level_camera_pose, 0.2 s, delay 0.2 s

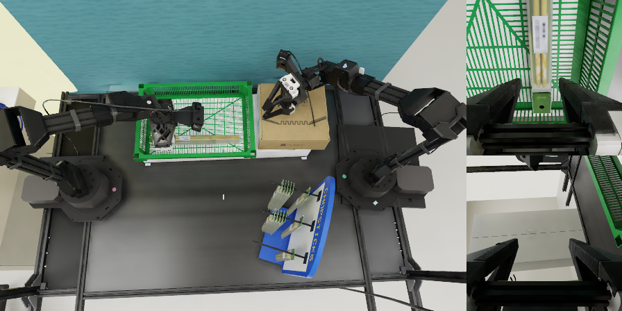R 91 781 401, -83 12 -54, 11 99 6, 56. L -198 910 381, 0 100 0, 3 0 -100, 41. Camera 1032, 0 95 33, 100 0 0
R523695350417512446511599506056 L450727345500600500503500400041

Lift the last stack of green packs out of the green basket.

L451731345500600500502500400042
